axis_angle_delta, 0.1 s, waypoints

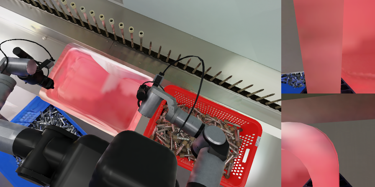R 385 53 136, 39 14 -91, -1 -99 -16, 23. L 183 550 131, 1 -10 -99, -1 -99 10, 25. Camera 144 -3 1217, 19 9 -98, 43 -91 0

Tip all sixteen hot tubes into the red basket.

right position: 0.0 -0.1 -0.3; rotation: 0.32 0.74 -0.59 0.4; gripper: 0.0
left position: 0.0 0.1 -0.3; rotation: 0.82 -0.06 -0.58 0.4; gripper: 0.0
